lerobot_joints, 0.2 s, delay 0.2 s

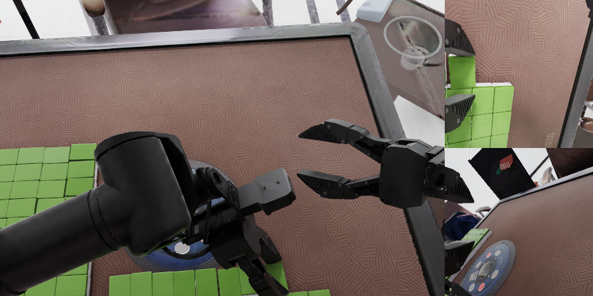R joints 0 -30 -3 -126 -161 -4 -65, 458 -121 184, 48 76 -44, -71 4 -70, 55. L joints -60 28 -70 -109 46 74 -39, 312 -71 38, -25 -48 -84, -95 -2 30, 56. Camera 161 28 752, 49 -3 -87, -7 -100 0
{"right_j1.pos": -0.2, "right_j2.pos": -30.4, "right_j3.pos": -2.9, "right_j4.pos": -126.4, "right_j5.pos": -160.9, "right_j6.pos": -3.8, "right_j7.pos": -64.6, "right_grip.pos": 51, "left_j1.pos": -60.1, "left_j2.pos": 27.7, "left_j3.pos": -69.8, "left_j4.pos": -108.8, "left_j5.pos": 45.7, "left_j6.pos": 74.1, "left_j7.pos": -38.7, "left_grip.pos": 52}

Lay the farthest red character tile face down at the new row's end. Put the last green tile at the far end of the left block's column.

{"right_j1.pos": -0.2, "right_j2.pos": -30.4, "right_j3.pos": -2.9, "right_j4.pos": -126.4, "right_j5.pos": -160.9, "right_j6.pos": -3.8, "right_j7.pos": -64.6, "right_grip.pos": 52, "left_j1.pos": -59.7, "left_j2.pos": 27.7, "left_j3.pos": -61.7, "left_j4.pos": -116.6, "left_j5.pos": 53.4, "left_j6.pos": 84.1, "left_j7.pos": -26.8, "left_grip.pos": 62}
